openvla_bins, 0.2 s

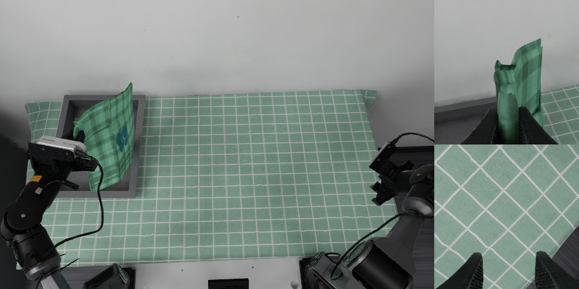R 467 110 901, 1 13 99, 67 -74 9, 36. L -319 -20 711, 15 -72 68, 98 19 -2, 12. Camera 1046, 0 -38 -93

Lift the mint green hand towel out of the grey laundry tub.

128 128 128 128 128 128 88 143 132 123 119 128 144 0
